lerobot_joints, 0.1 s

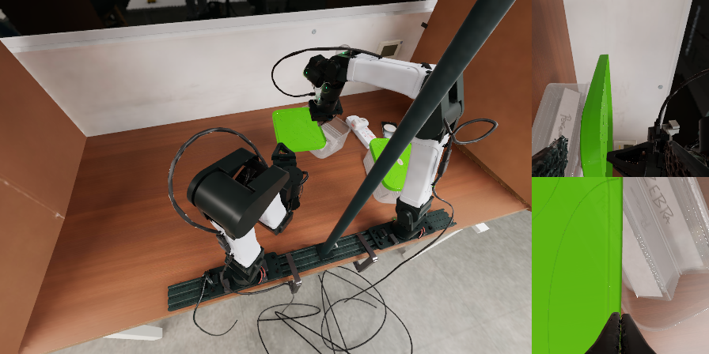R joints 21 110 100 -68 11 30, 399 -125 166, 27 -8 -96, -16 -99 4, 1. L joints -53 87 10 76 -42 -89, 282 63 174, 98 -19 -2, 2 0 100, 55. Camera -168 234 667, 59 -16 -79, -26 -96 0
{"right_j1.pos": 21.3, "right_j2.pos": 109.9, "right_j3.pos": 99.9, "right_j4.pos": -67.5, "right_j5.pos": 10.6, "right_j6.pos": 29.6, "right_grip.pos": 2, "left_j1.pos": -52.8, "left_j2.pos": 87.1, "left_j3.pos": 10.2, "left_j4.pos": 76.3, "left_j5.pos": -41.8, "left_j6.pos": -89.5, "left_grip.pos": 62}

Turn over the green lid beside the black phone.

{"right_j1.pos": 25.6, "right_j2.pos": 114.8, "right_j3.pos": 110.5, "right_j4.pos": -70.3, "right_j5.pos": 11.8, "right_j6.pos": 34.7, "right_grip.pos": 0, "left_j1.pos": -51.6, "left_j2.pos": 89.1, "left_j3.pos": 10.7, "left_j4.pos": 78.1, "left_j5.pos": -40.7, "left_j6.pos": -88.7, "left_grip.pos": 62}
